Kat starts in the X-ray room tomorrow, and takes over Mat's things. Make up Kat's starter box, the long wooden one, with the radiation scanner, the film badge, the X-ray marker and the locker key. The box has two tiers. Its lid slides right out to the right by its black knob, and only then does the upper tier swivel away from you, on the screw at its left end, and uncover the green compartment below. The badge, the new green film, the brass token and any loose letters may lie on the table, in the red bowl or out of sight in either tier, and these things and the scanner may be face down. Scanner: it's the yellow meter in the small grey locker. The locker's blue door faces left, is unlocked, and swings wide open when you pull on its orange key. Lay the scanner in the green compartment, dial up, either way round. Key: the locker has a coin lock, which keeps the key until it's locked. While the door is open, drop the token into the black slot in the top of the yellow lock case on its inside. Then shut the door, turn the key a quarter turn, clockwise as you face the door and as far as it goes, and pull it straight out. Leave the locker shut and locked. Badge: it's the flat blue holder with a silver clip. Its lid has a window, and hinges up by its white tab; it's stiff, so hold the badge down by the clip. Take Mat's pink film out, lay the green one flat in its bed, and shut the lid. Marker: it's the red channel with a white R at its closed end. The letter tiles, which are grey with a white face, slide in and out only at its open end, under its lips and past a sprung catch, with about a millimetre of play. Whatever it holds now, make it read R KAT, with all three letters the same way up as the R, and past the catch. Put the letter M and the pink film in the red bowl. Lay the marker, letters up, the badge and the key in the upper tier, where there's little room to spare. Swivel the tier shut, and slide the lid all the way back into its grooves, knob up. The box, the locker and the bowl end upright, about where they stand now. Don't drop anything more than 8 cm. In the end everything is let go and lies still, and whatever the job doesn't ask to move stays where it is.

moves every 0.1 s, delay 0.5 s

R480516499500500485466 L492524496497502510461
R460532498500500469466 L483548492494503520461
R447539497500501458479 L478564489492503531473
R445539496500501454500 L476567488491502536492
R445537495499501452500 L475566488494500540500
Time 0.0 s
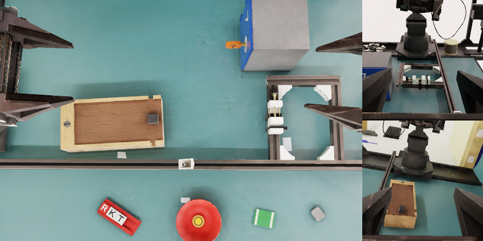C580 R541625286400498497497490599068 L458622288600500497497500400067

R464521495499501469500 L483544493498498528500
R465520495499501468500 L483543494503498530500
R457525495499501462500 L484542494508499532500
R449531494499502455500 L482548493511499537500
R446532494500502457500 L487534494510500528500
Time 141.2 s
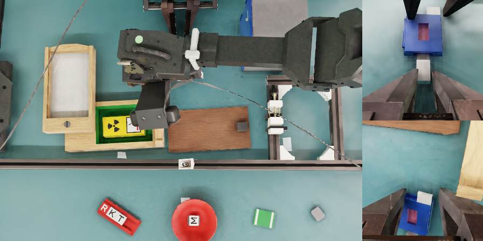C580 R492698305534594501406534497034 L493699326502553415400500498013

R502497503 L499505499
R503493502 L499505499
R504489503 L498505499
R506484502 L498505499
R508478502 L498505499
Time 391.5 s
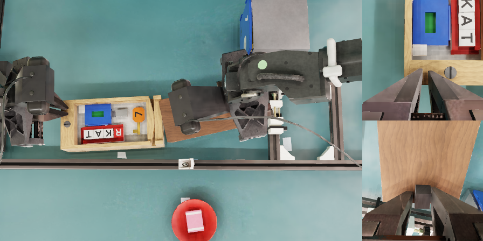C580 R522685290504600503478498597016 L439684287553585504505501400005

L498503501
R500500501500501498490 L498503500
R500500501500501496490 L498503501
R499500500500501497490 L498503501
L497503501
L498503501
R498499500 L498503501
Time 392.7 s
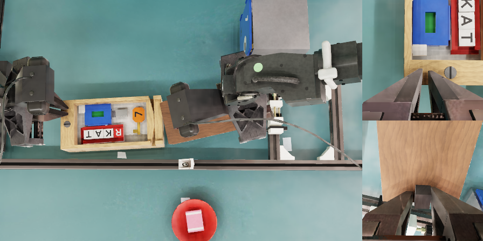C580 R522685289508600503477499597016 L439684287553585503505501400005

L498503501
L497504501
L498503501
R499500504 L498503501
R499500508 L498503501
R498500511 L498503501
R498500513 L498503501
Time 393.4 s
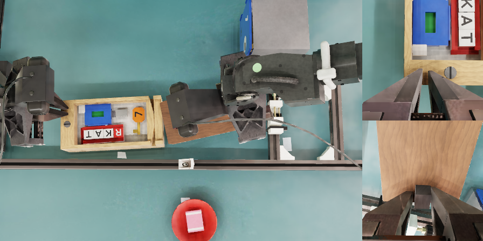C580 R522685289508600503478499597016 L439684287553585503505501400005

R497499510 L498503500
R498499506500501501490 L498503500
R497499503 L498503501
R496499502500502501490 L498503501
R494499499500503501490 L498503501
R493499498501504501490 L498503500
R493498497501504501490 L497503501
R492498497500504501490 L498503501
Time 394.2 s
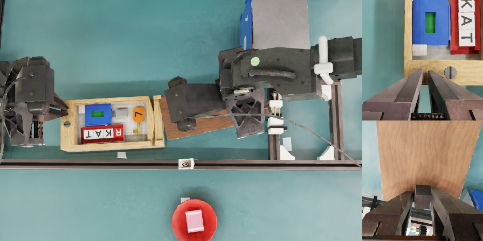C580 R521685291508600502478500598015 L439684287553585503505501400005

R493498495500505501505 L498503500
R494498494500506501500 L497504501
R495498494500506501500 L498503500
R495498494500505501500 L498503501
R496497495501504501500 L498503500
R496497494501504501500 L498503500
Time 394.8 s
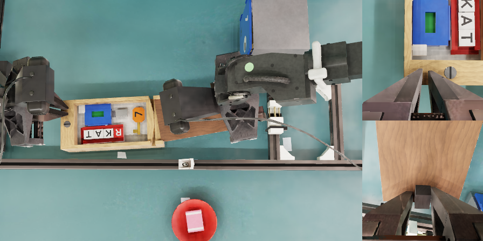C580 R519686288508600502483499599015 L439684287553585503505501400005

R496497494500504501500 L498503500
R496498495500503501500 L498503501
R497497497 L498503501
R498497498 L497503501
R498498499 L498503500
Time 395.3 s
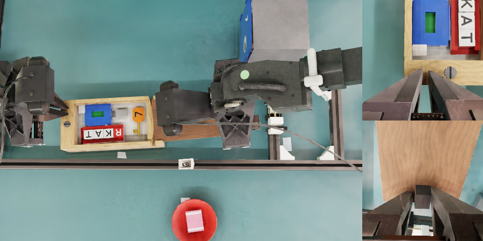C580 R518686285508600501492499600016 L439684287553585503505501400005

R499498499 L498503500
R499498500 L497503501
R499498500 L498503501
R499498499 L498503501
R499498499 L498503500
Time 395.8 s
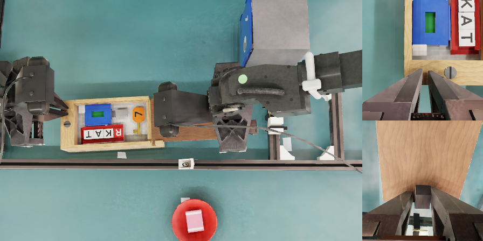C580 R517685284507600501495499600016 L439684287553585503505501400005

R499498500 L498503501
R499498499 L498503500
L498503500
L498503500
L497504500
R496501500500500502500 L497503501
R493503501500499504500 L497504501
R482502499500499503500 L498503501
R475502500 L497503501
R468501499 L497504501
R466501499500499498500 L498503501
R465501499 L498503501
R465502499 L498503500
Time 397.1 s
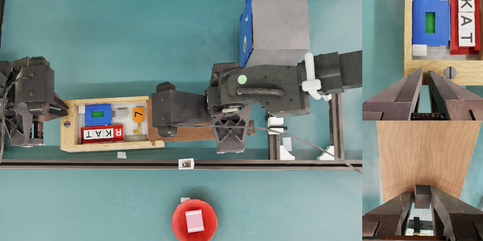C580 R514685284504600501495499600016 L439684287553585503505501400005

R465502500500500498500 L498503500
R467501499 L497503501
R477500500 L498503501
R481501500 L497503501
R482501500 L497503501
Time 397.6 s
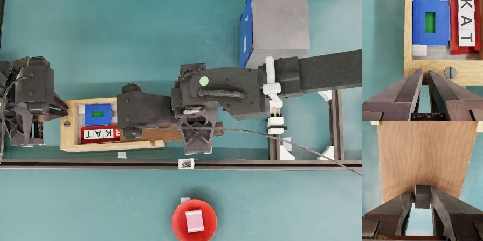C580 R498685283504600501494499600016 L439684287553585503505501400005

R483500500 L497503501
R488500500 L497503501
R490500501 L497503501
R490500501 L497503501
R491500501 L498503500
